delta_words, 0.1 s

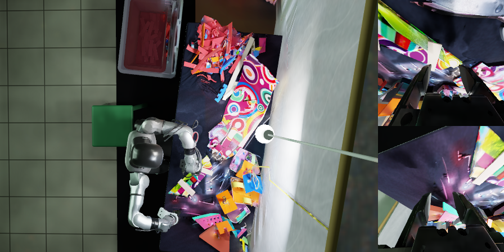R -128 1916 -538, 23 97 -8, 40 -2 92, 42. L -6 1950 -258, 26 97 -4, 13 0 99, 55. Camera 2006, -3 100 -2, 100 3 0

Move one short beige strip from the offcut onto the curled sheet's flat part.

R left 2 up 4 near 10 tipnear 1 cw 1 tipright 1 open 1 L right 6 down 11 near 33 tipnear 1 cw 8 tipright 7 close 3
